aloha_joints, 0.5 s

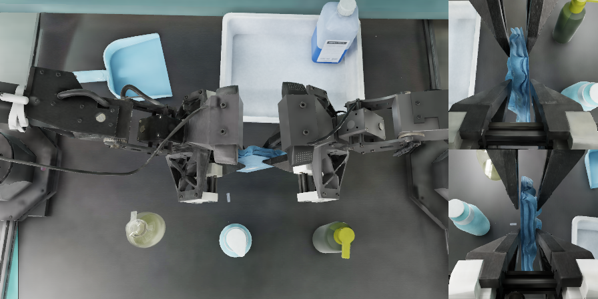R joints 2 -15 29 4 34 -6, -11 -54 230, -3 67 -74, 100 8 3, 14. L joints -2 -3 18 4 32 -4, -15 -8 220, 0 -69 -72, -100 0 -1, 19. Camera -160 5 803, 26 1 -97, 2 -100 -1
[-0.035, -0.059, 0.315, 0.063, 0.554, -0.075, 0.30, 0.029, -0.256, 0.499, 0.062, 0.587, -0.111, 0.21]

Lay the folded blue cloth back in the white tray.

[-0.035, -0.068, 0.315, 0.062, 0.561, -0.074, 0.59, 0.024, -0.255, 0.496, 0.062, 0.587, -0.112, 0.00]
